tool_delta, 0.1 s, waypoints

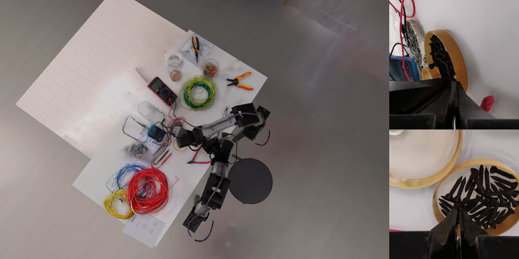R -10 1327 179, -29 95 11, 32 -1 95, 2. L 38 1328 174, -49 51 70, 40 85 -34, 0. Camera 1351, 0 98 18, 100 0 0

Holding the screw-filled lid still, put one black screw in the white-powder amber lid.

R517496467505508502498 L494513502495500502501
